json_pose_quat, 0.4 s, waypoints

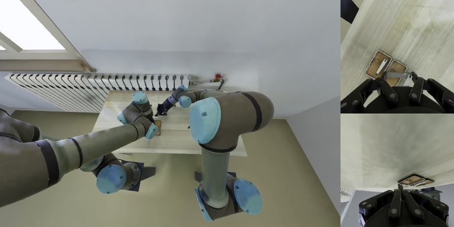R 442 186 50, -46 68 -57, -83 -56 1, 0. L 388 220 44, 0 0 -100, 82 57 0, 77. Camera 79 9 770, 47 8 -88, 9 -99 -4
{"right": {"position": [0.442, 0.186, 0.050], "rotation": [0.215, -0.781, 0.417, 0.411], "gripper": 0.000}, "left": {"position": [0.388, 0.220, 0.044], "rotation": [0.001, 0.464, 0.886, 0.000], "gripper": 0.077}}

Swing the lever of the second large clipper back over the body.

{"right": {"position": [0.389, 0.189, 0.053], "rotation": [0.215, -0.782, 0.417, 0.410]}, "left": {"gripper": 0.066}}
